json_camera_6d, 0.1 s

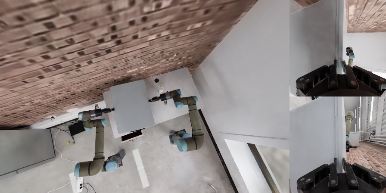R 54 45 1289, -95 27 15, -21 -19 -96, 21. L -325 135 1269, 95 -18 26, 20 -29 -93, 21. Camera 2309, 0 -23 -97
{"right": {"position": [0.054, 0.045, 1.289], "rotation": [0.231, 0.944, -0.235, -0.209, -0.188, -0.960], "gripper": 0.021}, "left": {"position": [-0.325, 0.135, 1.269], "rotation": [-0.240, -0.941, 0.239, 0.204, -0.290, -0.935], "gripper": 0.021}}

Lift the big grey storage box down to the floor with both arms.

{"right": {"position": [0.052, 0.061, 1.275], "rotation": [0.205, 0.952, -0.229, -0.204, -0.187, -0.961], "gripper": 0.011}, "left": {"position": [-0.327, 0.140, 1.256], "rotation": [-0.206, -0.950, 0.234, 0.206, -0.276, -0.939], "gripper": 0.011}}
